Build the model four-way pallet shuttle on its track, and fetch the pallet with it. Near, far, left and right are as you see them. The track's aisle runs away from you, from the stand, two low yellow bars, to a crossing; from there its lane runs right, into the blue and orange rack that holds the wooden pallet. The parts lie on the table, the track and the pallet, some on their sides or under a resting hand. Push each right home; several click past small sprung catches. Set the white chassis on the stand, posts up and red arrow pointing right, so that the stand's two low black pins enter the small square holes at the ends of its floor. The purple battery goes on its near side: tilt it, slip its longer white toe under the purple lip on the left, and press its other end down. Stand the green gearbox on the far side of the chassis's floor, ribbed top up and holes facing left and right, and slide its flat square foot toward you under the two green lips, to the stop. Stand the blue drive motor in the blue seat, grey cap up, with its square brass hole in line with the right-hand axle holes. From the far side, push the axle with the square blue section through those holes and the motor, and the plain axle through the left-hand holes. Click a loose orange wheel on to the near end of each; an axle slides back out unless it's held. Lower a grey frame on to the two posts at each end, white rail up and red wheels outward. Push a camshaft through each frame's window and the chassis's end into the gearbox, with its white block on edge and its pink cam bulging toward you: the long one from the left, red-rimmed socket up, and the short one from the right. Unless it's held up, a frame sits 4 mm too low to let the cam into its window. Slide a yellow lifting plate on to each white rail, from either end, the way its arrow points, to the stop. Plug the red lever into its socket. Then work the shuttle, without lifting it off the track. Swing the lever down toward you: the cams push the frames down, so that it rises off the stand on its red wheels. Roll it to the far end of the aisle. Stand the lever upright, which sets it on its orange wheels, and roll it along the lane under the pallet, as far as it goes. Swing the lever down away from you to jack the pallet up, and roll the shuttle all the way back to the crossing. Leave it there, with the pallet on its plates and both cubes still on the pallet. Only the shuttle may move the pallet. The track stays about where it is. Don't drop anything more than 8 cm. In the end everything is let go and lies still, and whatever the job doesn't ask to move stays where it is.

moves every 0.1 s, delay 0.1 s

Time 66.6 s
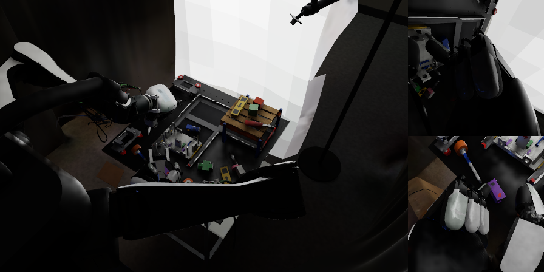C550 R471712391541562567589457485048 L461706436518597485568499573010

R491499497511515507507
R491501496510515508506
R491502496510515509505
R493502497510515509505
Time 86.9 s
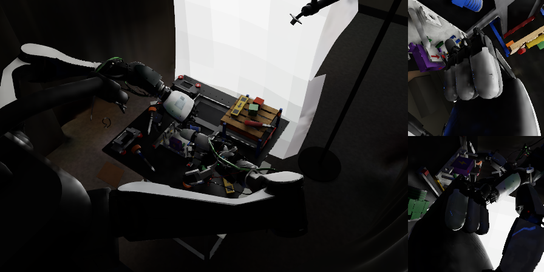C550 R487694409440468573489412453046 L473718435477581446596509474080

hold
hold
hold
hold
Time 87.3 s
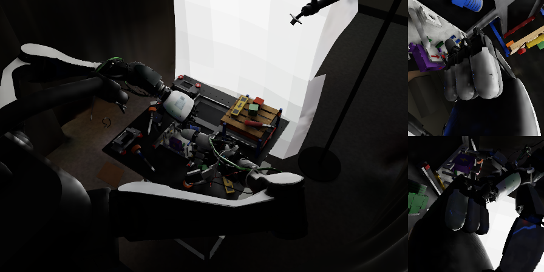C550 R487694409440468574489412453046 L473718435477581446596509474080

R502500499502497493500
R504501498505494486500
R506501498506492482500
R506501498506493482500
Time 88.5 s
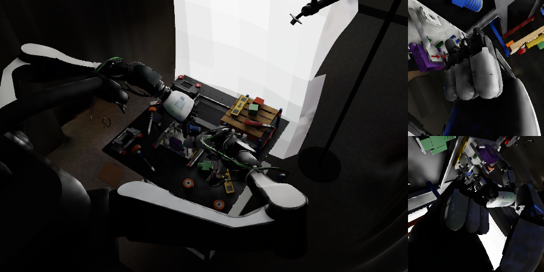C550 R492697406412507548457443430046 L473718435477581446596509474080

R504503498503493483500
R504505497503492481500
R504504499503493484500
R504506498504492483500
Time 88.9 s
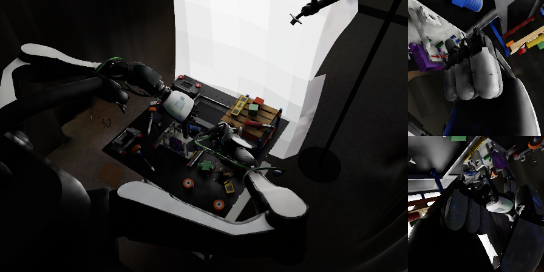C550 R494699405412528539453458423046 L473718435477581446596509474080

R504506498503492482500
R504507497502491481500
R503506498502492483500
R503508498502491482500
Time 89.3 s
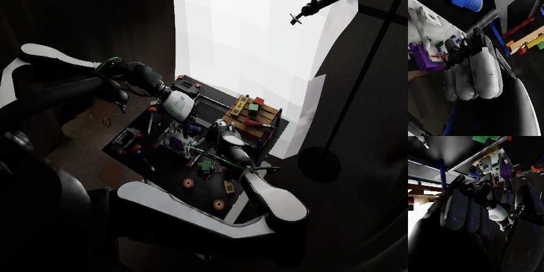C550 R497702404418548531453473416046 L473718435477581446596509474080

R502509498502490482500
R501509498502490483500
R501510498501490482500
R502511497500490482500
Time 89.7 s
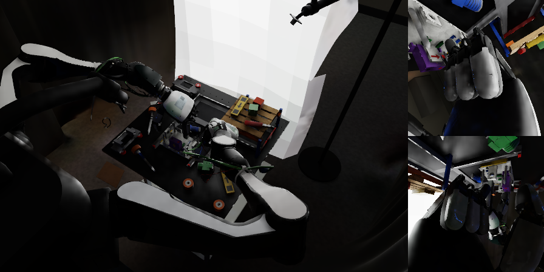C550 R499705403430567522459487410046 L473718435477581446596509474080

R501511497500490483500
R501512497500490483500
R501513497499490483500
R501513497499489483500
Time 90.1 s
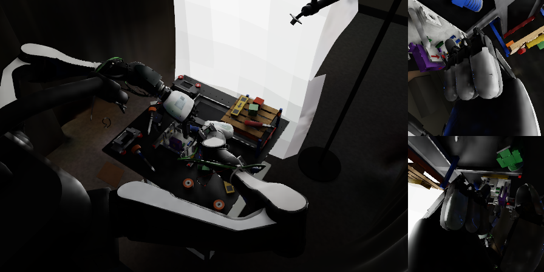C550 R501710402446583514468495405046 L473718435477581446596509474080

R499513498499490484500
R499513498499491486500
R498511498499493490500
R498509498498494492500
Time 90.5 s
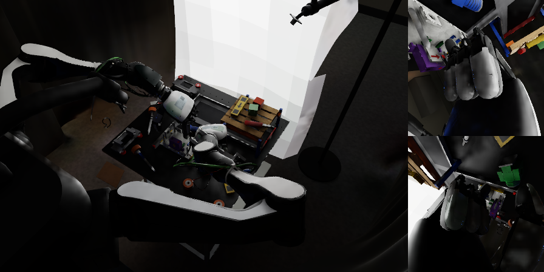C550 R502714401462592508479500402046 L473718435477581446596509474080

R499508499498495492500
R498509499499495493500
R498509499499495494500
R499508499499495494500
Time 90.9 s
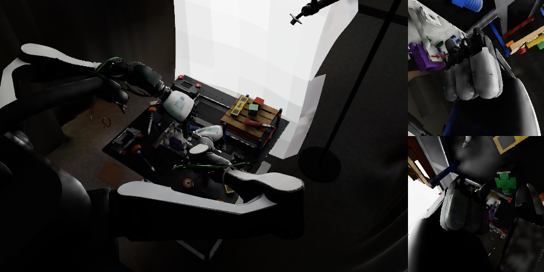C550 R503717401471596504485500401046 L473718435477581446596509474080

R499505500500497497500
R499503500
hold
hold
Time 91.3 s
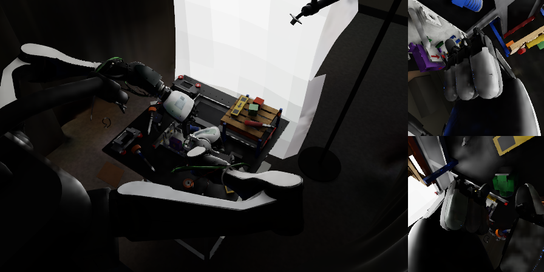C550 R503718401474597503488500401046 L473718435477581446596509474080

hold
R498507501499500500500
R497512503
R496510503
R496509502
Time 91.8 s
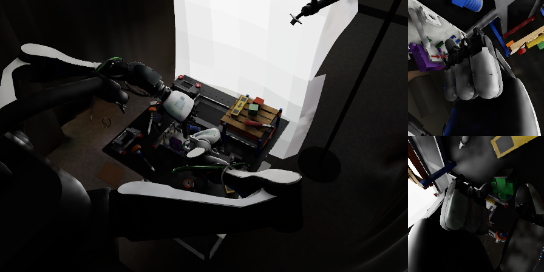C550 R502721401474597503488499401046 L473718435477581446596509474080

R496509501
R497509501
R498506501
R498506501
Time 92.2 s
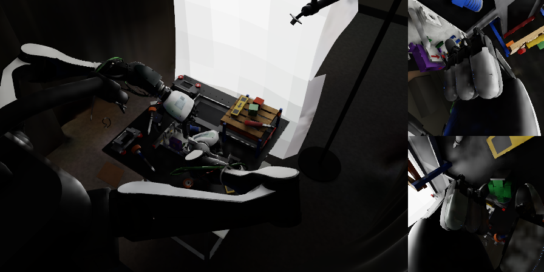C550 R501724402474597503488499401046 L473718435477581446596509474080

R499507500
R499509500
R499506500
R499503500499500499460
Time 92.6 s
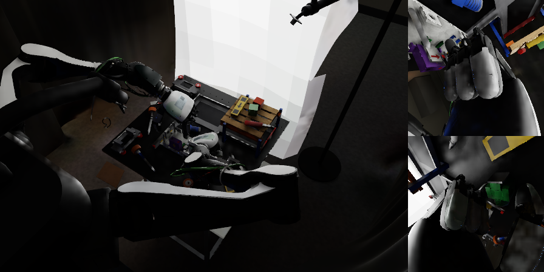C550 R501726402474597503488499401046 L473718435477581446596509474080

R499501500499500500460
R498501500500500501465
R499501500500500500469
R499501500500500500469
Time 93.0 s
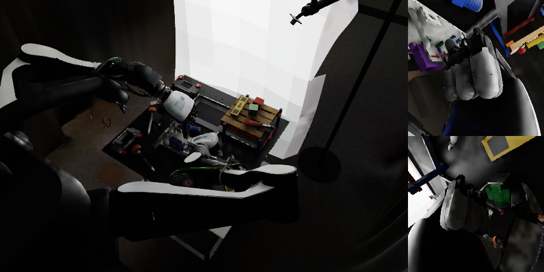C550 R501726402475597503487499401034 L473718435477581446596509474080

R499501500500500500469
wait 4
R499488499
R499475500
R499479501
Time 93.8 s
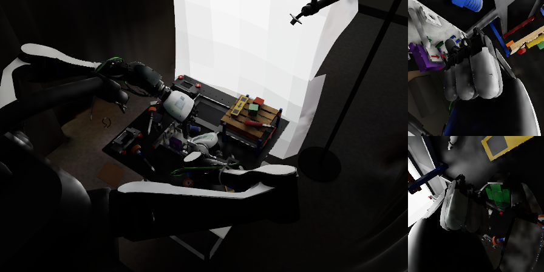C550 R500723401475597501488498401034 L473718435477581446596509474080

R502489502
R503497500
R503498500
R502498500
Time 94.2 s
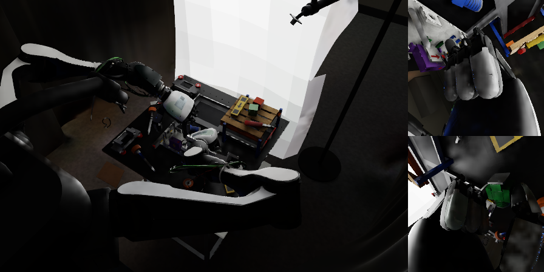C550 R501721402474597502487499401034 L473718435477581446596509474080

R502498500
R502499500
R502499500
R501498501
R501498501
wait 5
R495489501501492500490 L492486505
R488479501502484500490 L484472510
